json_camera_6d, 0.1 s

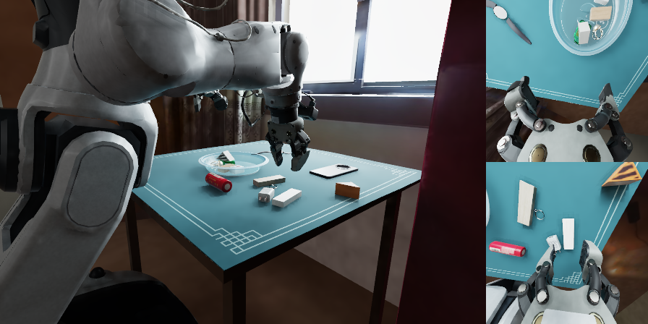R 108 6 646, 16 88 46, 77 18 -61, 49. L -116 -186 1025, 27 96 3, -62 19 -76, 120. Camera 259, 0 -97 -25
{"right": {"position": [0.108, 0.006, 0.646], "rotation": [0.617, -0.448, 0.647, 0.771, 0.178, -0.612], "gripper": 0.049}, "left": {"position": [-0.116, -0.186, 1.025], "rotation": [0.739, -0.191, -0.646, -0.617, 0.194, -0.763], "gripper": 0.120}}

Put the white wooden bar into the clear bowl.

{"right": {"position": [0.111, 0.023, 0.652], "rotation": [0.608, -0.413, 0.678, 0.782, 0.161, -0.602], "gripper": 0.048}, "left": {"position": [-0.131, -0.202, 1.057], "rotation": [0.750, -0.240, -0.616, -0.583, 0.200, -0.787], "gripper": 0.121}}
